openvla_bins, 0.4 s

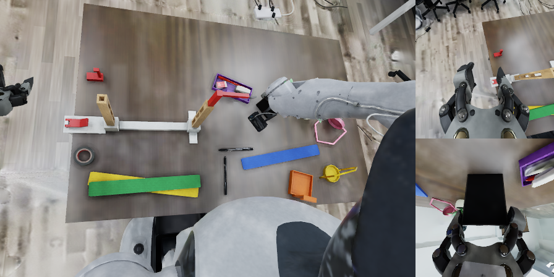R 263 -139 941, 16 -7 99, -61 -79 4, 96. L -445 -138 560, -4 -65 75, 96 18 21, 47. Camera 875, 26 -24 -94

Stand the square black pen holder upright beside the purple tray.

127 129 130 128 128 128 130 128 128 128 128 128 128 99
